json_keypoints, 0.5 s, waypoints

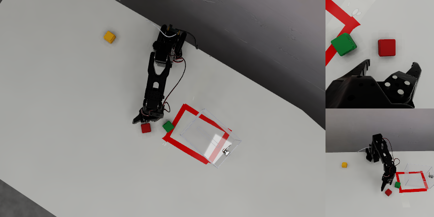R 236 41 45, 29 6 -95, 52 -85 10, 64. Camera 233 91 1007, -6 -3 -100, -39 92 0
{"arm": {"points": [201.0, 33.3, 159.7, 214.3, 76.4, 40.9, 257.7, 5.3, 49.4]}}

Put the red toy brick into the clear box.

{"arm": {"points": [248.2, 41.0, 136.6, 238.4, 75.9, 15.9, 280.4, 11.6, 18.4]}}
